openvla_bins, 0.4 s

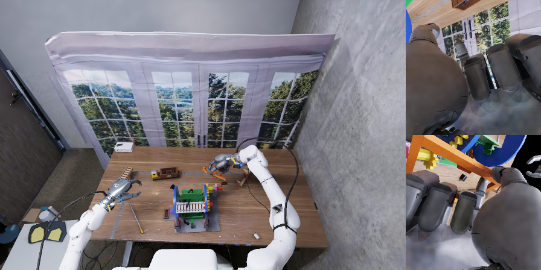R 36 214 1207, -59 80 -8, 13 0 -99, 10, tips -67 -152 222, -66 -169 224, -35 -148 128, -15 -150 123, 1 -156 117. L -360 307 1213, 47 29 83, -4 -93 35, 29, tips -58 151 220, -57 190 221, -27 155 120, -5 155 118, 13 161 109. Camera 1312, -1 -70 -71

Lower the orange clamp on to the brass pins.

97 130 107 119 122 105 0 128 128 128 128 128 128 128 128 128 128 128 128 128 128 128 128 128 128 128 128 128 76 128 128 128 128 128 128 128 128 128 128 128 128 128 128 128
